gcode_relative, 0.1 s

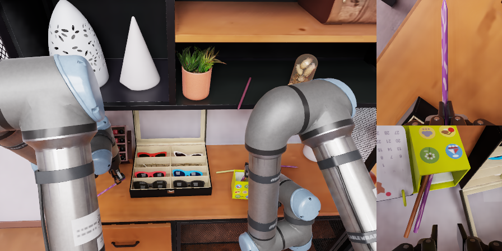R 549 -279 176, 86 24 -44, -14 96 25, 27. L 563 241 84, 2 -5 -100, 77 63 -2, 6. Camera -111 2 947, 76 -4 -65, -4 -100 2

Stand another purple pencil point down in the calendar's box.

T1 G91 G1 X-9.6 Y2.2 Z18.0 A-0.2 B1.1 C0.2 S48.2
T2 G91 G1 X-8.4 Y-26.5 Z5.7 A-5.1 B-2.7 C-0.8 S0.0
